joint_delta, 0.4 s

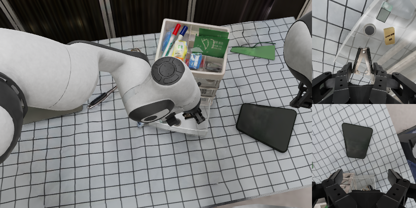R joints -16 -42 -9 -153 -6 112 51, 300 -396 326, 2 -1 -100, -90 44 -2, 85. L joints 9 35 -51 -129 51 163 128, 388 -202 96, 9 -33 -94, 96 28 0, 41. Camera 50 -8 880, 44 -9 -89, -19 -98 0

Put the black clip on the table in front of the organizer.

L513495486494490494508460
